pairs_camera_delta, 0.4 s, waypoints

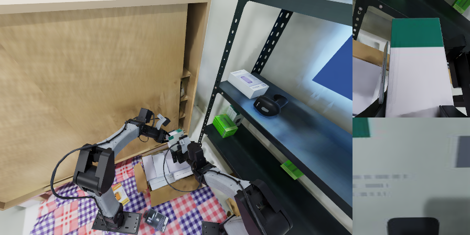R 15 166 778, -47 -27 84, 86 -35 37, 97. L -34 112 764, 82 32 47, 44 18 -88, 38. Camera 1214, 3 -67 -74

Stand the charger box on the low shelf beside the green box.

R: position x=-1 y=-2 z=+0 rotation rx=+0.1 ry=+0.0 rz=+0.0 grip=-14 | L: position x=+0 y=+0 z=+0 rotation rx=+0.0 ry=+0.1 rz=+0.0 grip=-7
